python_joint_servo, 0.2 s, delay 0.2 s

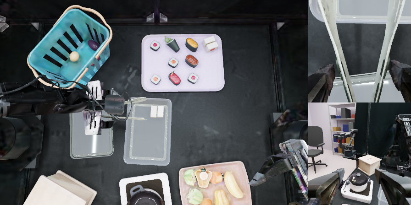R joints 21 -56 70 1 -14 0, -108 -197 300, -37 93 0, 93 37 3, 55. L joints 19 -4 48 -22 22 39, 87 139 61, 1 -44 -90, -100 -2 0, 53. Camera -4 -1 707, 18 1 -98, 1 -100 -1
right.servo_j([0.373, -0.976, 1.218, 0.015, -0.246, -0.005])
right.gripper.move(0.055)
left.servo_j([0.334, -0.072, 0.840, -0.379, 0.383, 0.675])
left.gripper.move(0.053)

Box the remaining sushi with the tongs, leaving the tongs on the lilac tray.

left.servo_j([0.328, -0.074, 0.842, -0.375, 0.380, 0.668])
left.gripper.move(0.012)
